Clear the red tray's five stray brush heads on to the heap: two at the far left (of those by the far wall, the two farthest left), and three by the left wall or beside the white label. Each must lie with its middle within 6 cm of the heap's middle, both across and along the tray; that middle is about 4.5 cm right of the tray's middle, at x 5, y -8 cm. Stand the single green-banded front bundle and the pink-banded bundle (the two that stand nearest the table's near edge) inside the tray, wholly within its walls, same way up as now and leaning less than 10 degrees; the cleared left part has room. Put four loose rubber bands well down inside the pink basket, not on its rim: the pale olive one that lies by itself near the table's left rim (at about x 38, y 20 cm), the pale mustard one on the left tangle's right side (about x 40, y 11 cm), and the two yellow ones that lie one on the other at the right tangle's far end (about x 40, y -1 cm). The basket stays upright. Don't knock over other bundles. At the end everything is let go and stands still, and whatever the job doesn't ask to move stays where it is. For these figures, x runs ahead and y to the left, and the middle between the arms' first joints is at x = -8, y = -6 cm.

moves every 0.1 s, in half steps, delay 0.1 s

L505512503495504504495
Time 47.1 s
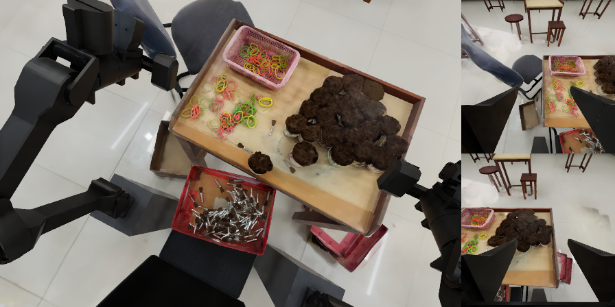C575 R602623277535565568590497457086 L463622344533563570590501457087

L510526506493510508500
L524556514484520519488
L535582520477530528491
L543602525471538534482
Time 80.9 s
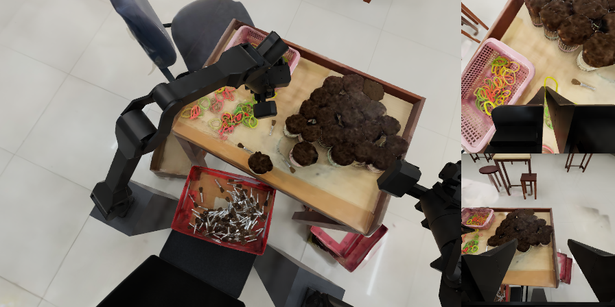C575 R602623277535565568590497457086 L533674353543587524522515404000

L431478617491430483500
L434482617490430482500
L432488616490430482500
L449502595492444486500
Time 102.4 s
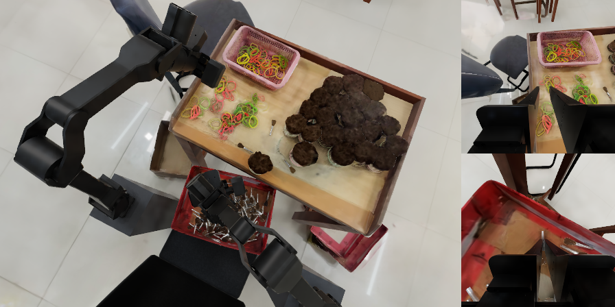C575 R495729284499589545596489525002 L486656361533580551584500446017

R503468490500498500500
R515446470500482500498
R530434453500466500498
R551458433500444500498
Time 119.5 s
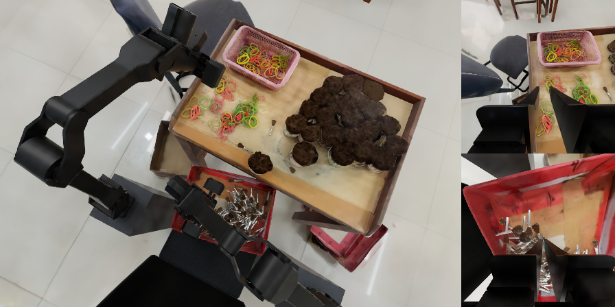C575 R488719260503600499544499590002 L486656361533580551584500446017

R599512470500508500498
R576524477500506500498
R539528488
R516526496
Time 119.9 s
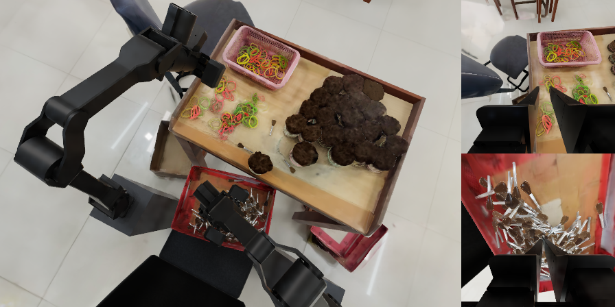C575 R506721255504600499549499587002 L486656361533580551584500446017

R501514498
R501506498
hold
hold
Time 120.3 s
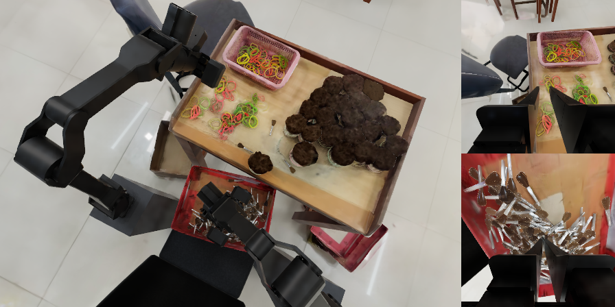C575 R506723255503600499549499587002 L486656361533580551584500446017

R500500500500500500514
R500500500500500500514
R499478502500500500513
R500458500
R501420503
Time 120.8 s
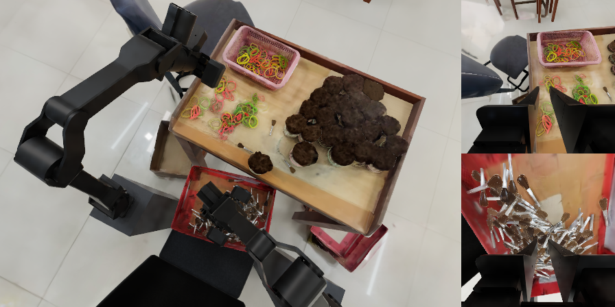C575 R506719255503600499549499587016 L486656361533580551584500446017

R502394504
R503380511502502501500
R506380510500504500500
R511376520500506500500
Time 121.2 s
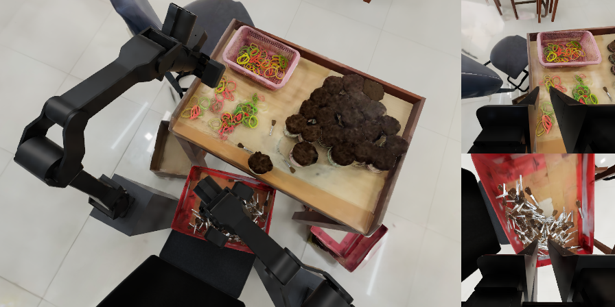C575 R506697256503600499550499587016 L486656361533580551584500446017

R518372529
R532388556500504500521
R547406578500506500521
R557446601502506501534
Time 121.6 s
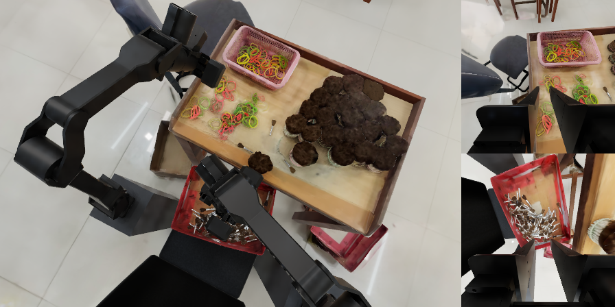C575 R512674267503600498553500585039 L486656361533580551584500446017

R563474609500504500521
R558498606500502500531
R556504598500504500517
R539508564498502499516
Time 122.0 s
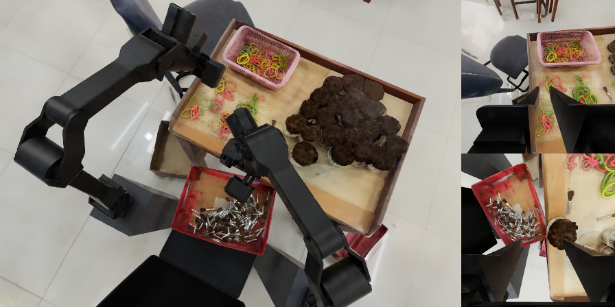C575 R522672286503600498555500583076 L486656361533580551584500446017

R524502542
R510502518
R506500506
hold
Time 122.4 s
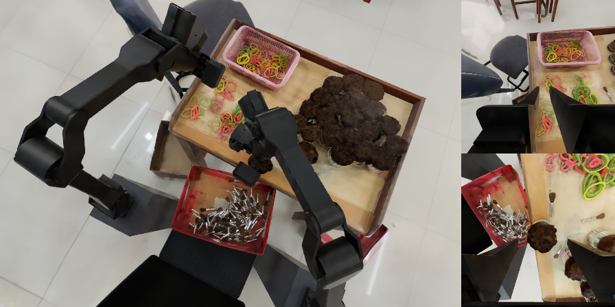C575 R526673294503600498556501583085 L486656361533580551584500446017

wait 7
R501514498
R503530495502502501500
R504546493
R502552497
